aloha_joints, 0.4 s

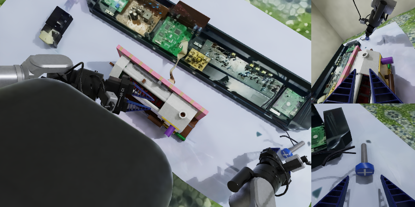R joints -6 -42 33 -72 35 32 15, 373 -464 39, 71 -37 -60, -46 -89 0, 63. L joints -7 47 -48 -91 -24 -35 74, 256 22 191, 27 -95 -17, -87 -16 -47, 28. Camera 145 -71 989, 15 10 -98, 54 -84 0
[-0.128, 0.818, -0.846, -1.591, -0.425, -0.614, 1.299, 0.27, -0.097, -0.726, 0.581, -1.258, 0.613, 0.558, 0.263, 0.61]

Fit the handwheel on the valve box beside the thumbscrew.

[-0.128, 0.818, -0.846, -1.591, -0.425, -0.614, 1.299, 0.27, -0.186, -0.667, 0.569, -1.067, 0.672, 0.467, 0.309, 0.62]
